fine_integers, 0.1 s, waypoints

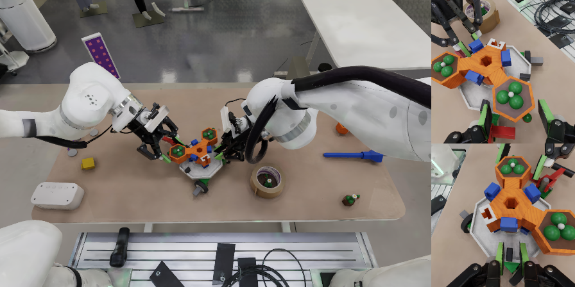R 382 2 83, -9 71 -70, 99 12 0, 25. L 376 144 101, -32 -64 -70, -89 45 0, 68. Camera -10 -1 721, 56 2 -83, 0 -100 -2
38192,153,8342,-16325,-18415,-6817,2515,37599,14420,10077,12681,-20572,5306,6849

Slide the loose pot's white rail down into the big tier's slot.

38220,179,8276,-16328,-18418,-6839,2527,38097,14922,11077,12764,-20514,5373,6845
